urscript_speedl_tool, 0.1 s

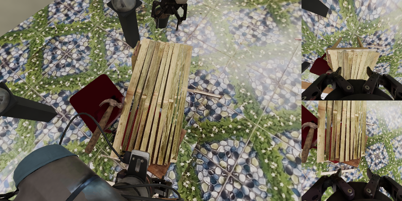R -20 469 -124, 17 98 -4, 97 -18 -19, 87. L 61 485 489, -8 88 -47, 99 0 -16, 88. Camera 600, -3 96 28, 100 3 0

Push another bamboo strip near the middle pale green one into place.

speedl(in_tool([0.000, 0.000, 0.000, 0.00, 0.00, 0.00]), a=5) # right
rq_move(0) # right
speedl(in_tool([-0.005, 0.001, -0.010, 0.00, 0.00, 0.00]), a=5) # left
rq_move(0) # left
